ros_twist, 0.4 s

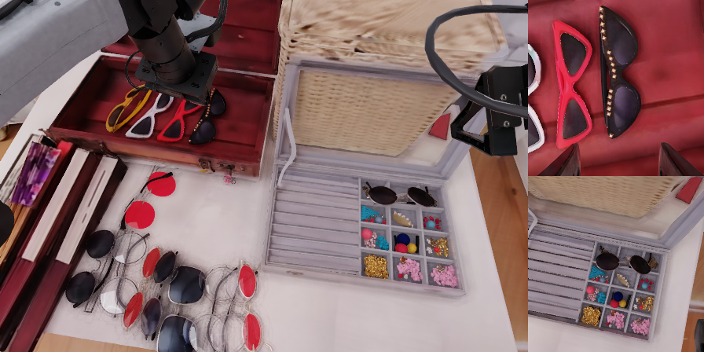R 275 -313 308, 46 5 -89, 10 -100 0, 98. L 467 35 138, 31 -11 -94, -34 -94 0, 46. Camera 72 -54 552, 50 -6 -86, -2 -100 6

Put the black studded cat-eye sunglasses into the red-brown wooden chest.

right_twist: {linear: {x: 0.000, y: 0.000, z: 0.000}, angular: {x: 0.00, y: 0.00, z: 0.00}}
right_gripper: {position: 0.098}
left_twist: {linear: {x: 0.000, y: 0.001, z: -0.005}, angular: {x: 0.00, y: 0.02, z: 0.01}}
left_gripper: {position: 0.046}
